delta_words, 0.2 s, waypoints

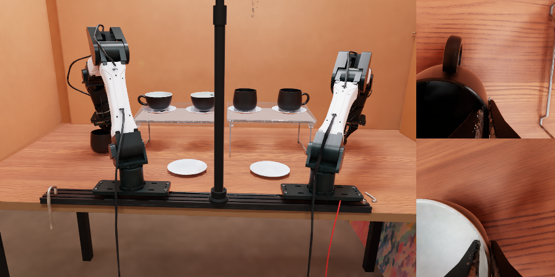R 549 391 1275, -5 95 31, 94 15 -30, 9. L -358 370 1211, 15 94 29, 99 -15 -3, 7. Camera 443, 0 31 95, 100 0 0

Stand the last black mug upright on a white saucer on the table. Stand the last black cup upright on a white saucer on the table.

R up 31 near 3 tipnear 1 close 9 L up 26 near 2 tipaway 0 close 7
